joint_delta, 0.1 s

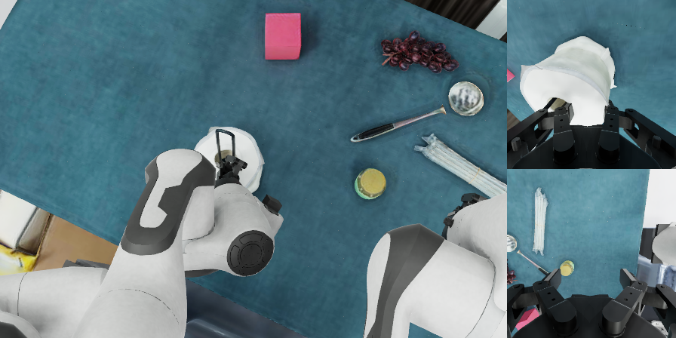R joints -1 -40 0 -153 1 113 44, 334 -251 313, 1 1 -100, -100 -1 -1, 85. L joints 32 -26 -73 -170 24 162 -14, 316 131 91, 35 39 -85, -94 14 -32, 38. Camera 156 -22 1254, 17 8 -98, 42 -91 0

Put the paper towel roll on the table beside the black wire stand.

L479502525501492486512462
